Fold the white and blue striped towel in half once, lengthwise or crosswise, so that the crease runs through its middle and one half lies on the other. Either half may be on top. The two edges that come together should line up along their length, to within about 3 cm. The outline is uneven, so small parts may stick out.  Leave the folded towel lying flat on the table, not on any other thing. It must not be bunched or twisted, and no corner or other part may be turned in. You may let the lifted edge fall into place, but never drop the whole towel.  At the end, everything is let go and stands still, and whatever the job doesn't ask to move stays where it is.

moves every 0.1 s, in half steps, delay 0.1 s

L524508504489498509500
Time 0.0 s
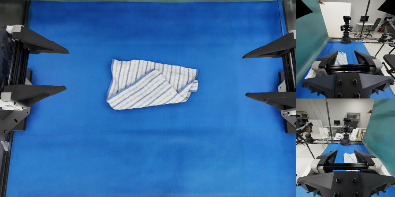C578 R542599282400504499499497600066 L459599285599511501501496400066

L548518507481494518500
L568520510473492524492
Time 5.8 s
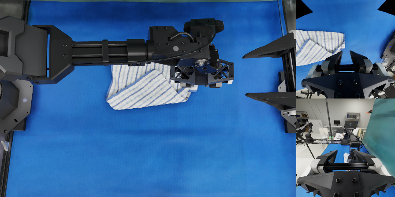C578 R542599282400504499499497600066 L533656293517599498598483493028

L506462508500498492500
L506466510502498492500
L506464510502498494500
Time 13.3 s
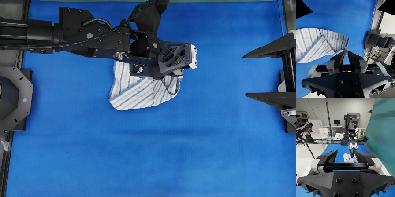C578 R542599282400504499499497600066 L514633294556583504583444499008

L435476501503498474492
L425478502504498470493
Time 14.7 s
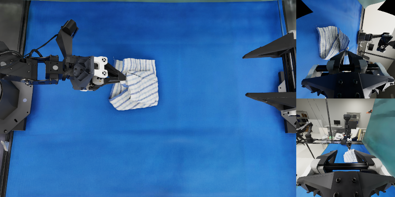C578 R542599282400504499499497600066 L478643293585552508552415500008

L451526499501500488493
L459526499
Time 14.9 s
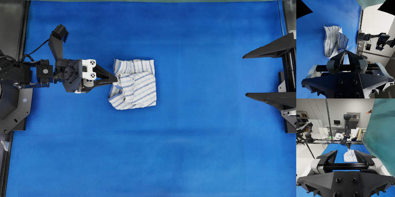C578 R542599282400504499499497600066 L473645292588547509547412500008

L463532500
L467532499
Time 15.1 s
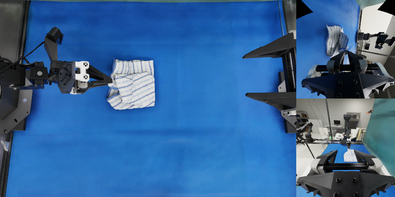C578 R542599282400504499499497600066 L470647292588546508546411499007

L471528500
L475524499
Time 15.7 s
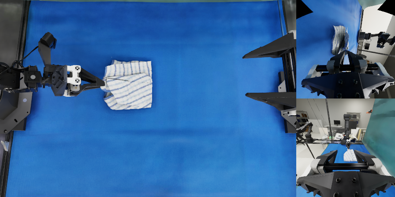C578 R542599282400504499499497600066 L465651292588546508546411500007

L483518502
L485518502
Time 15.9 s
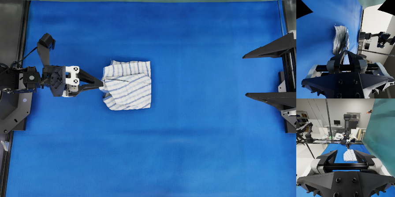C578 R542599282400504499499497600066 L463652291588546508546411500007

L491512504
L493510504
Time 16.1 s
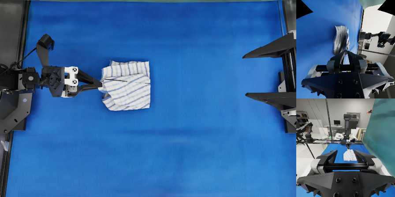C578 R542599282400504499499497600066 L463652291589546508546411500007

L495510503
L495510503
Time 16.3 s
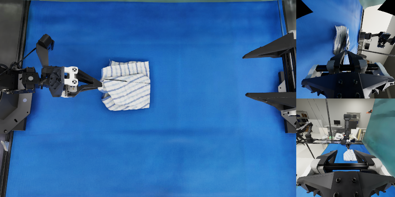C578 R542599282400504499499497600066 L463652292588546508546411500007

L495510503
L495508503
L495508503
L495508503
L495508503
L495508503
L496508501
L496504501
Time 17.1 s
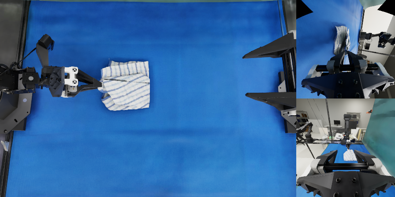C578 R542599282400504499499497600066 L463653292588547508547412500007

hold
hold
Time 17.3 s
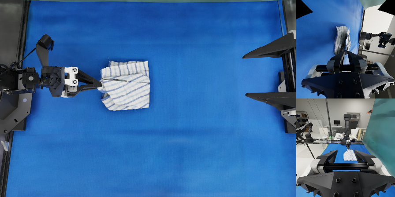C578 R542599282400504499499497600066 L462653292588547509547412500007

hold
hold
L498500499502500501540
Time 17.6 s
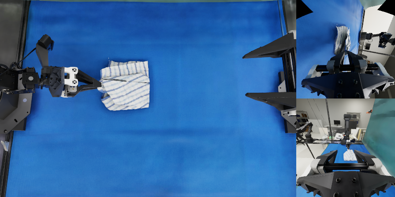C578 R542599282400504499499497600066 L462653292588547509547412500007

L496500499502500501540
L494500498500500500540
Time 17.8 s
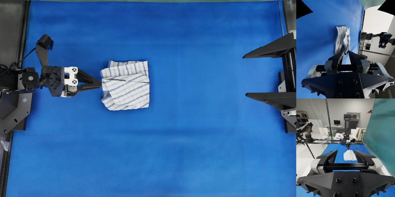C578 R542599282400504499499497600066 L462654292588547510548412499036

L490498497500500500530
L482482497501500498517
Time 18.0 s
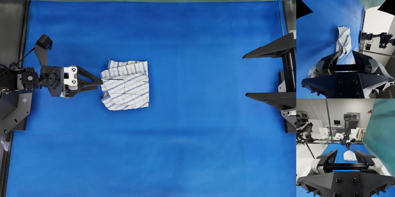C578 R542599282400504499499497600066 L461654292587548510548412499059

L472468497501500498506
L469446498
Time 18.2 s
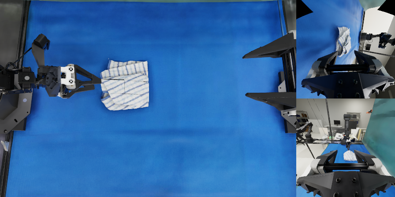C578 R542599282400504499499497600066 L459651292588547510547412499065

L472432497
L482416499
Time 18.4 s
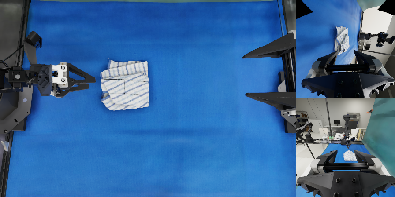C578 R542599282400504499499497600066 L456645292588547510547412499065

L489406501
L501430502
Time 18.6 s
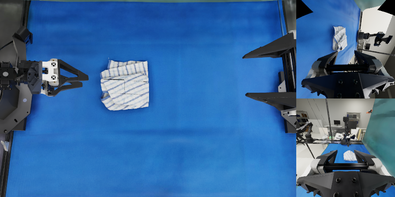C578 R542599282400504499499497600066 L454638292587548510548412499065

L505462504
L508482500
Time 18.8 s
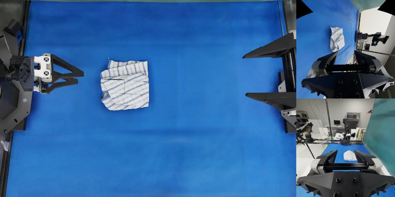C578 R542599282400504499499497600066 L453635292587548511548412499065

L510484501
L510484501
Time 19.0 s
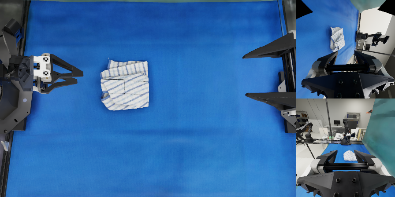C578 R542599282400504499499497600066 L453635292587548511549413499065

L510486501
L512486501
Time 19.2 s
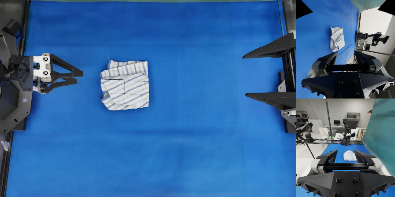C578 R542599282400504499499497600066 L453635292587548511548413499065

L512486501
L512486501
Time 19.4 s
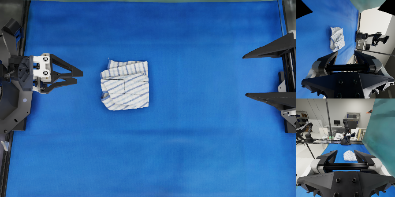C578 R542599282400504499499497600066 L453635292587548511548413499065

L510488501
L510488501
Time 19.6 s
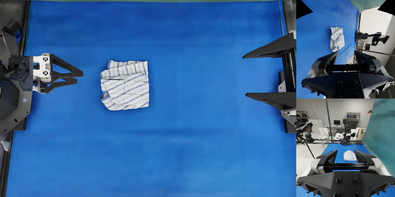C578 R542599282400504499499497600066 L454634292587548510548412499065

L508490500
L508492502
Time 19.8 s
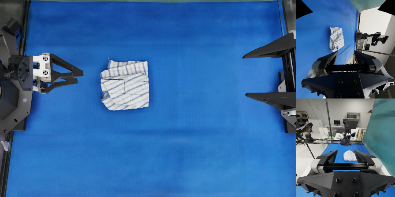C578 R542599282400504499499497600066 L454634292587547510548412499065

L508492502
L508492502
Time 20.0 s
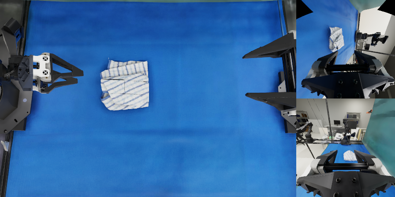C578 R542599282400504499499497600066 L454634292587547510548412499065

L506494502
L506494502
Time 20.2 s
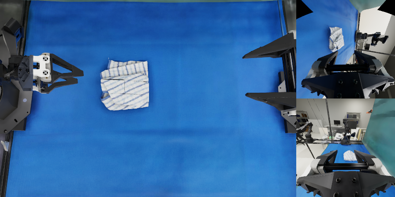C578 R542599282400505499499497600066 L454634292587547510548412499065

L506494502
L506494502
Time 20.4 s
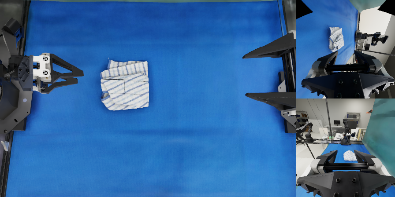C578 R542599282400505499499497600066 L454634292587547510548412499065

L506494502
L506494502
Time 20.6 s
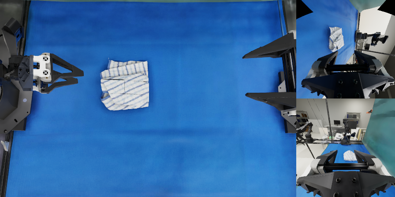C578 R542599282400505499499497600066 L454634292588547510548412499065

L503496503
hold
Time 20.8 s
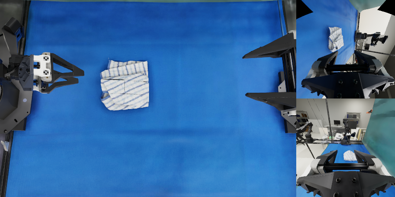C578 R542599282400505499499497600066 L454634292588547510547412499065

hold
hold
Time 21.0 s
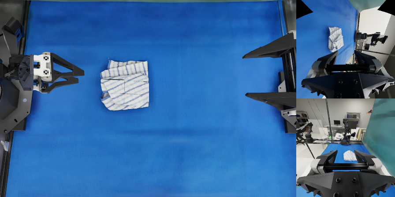C578 R542599282400505499499497600066 L454633292588547510547412499065

hold
hold
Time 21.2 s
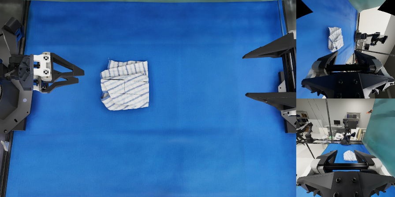C578 R542599282400505499499497600066 L455633292588547510547412499065

hold
hold
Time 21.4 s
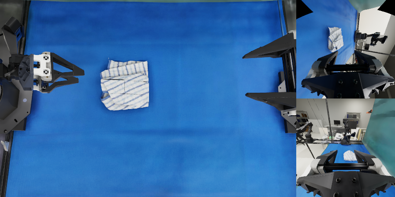C578 R542599282400505499499497600066 L455633292588547510547412499065

hold
hold
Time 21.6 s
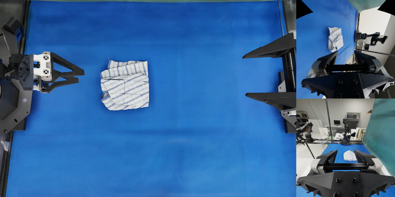C578 R542599282400505499499497600066 L455633292588547510547412499065

hold
hold
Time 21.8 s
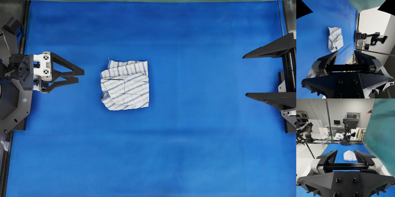C578 R542599282400505499499497600066 L455633292588547510547412499065

hold
hold
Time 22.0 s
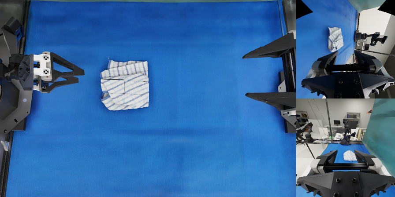C578 R542599282400505499499497600066 L455633292588547510547412499065

hold
hold
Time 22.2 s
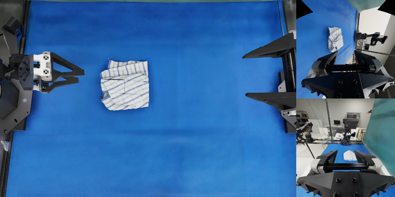C578 R542599282400505499499497600066 L455633292588547510547412499065

done
